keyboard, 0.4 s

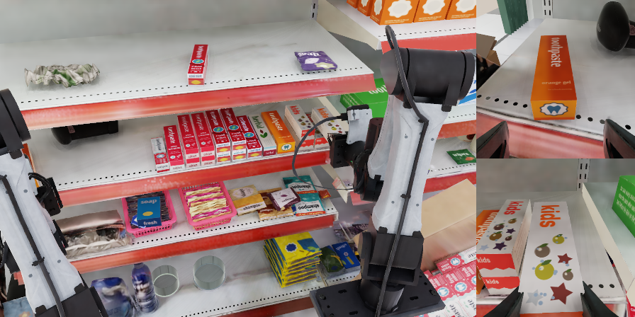R 234 540 755, -23 21 95, 97 1 23, 33. L -438 558 591, -48 24 84, 87 0 49, 67. Camera 605, 0 63 78, 100 0 0

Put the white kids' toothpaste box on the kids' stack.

R> w1 x6 L> f1 x1
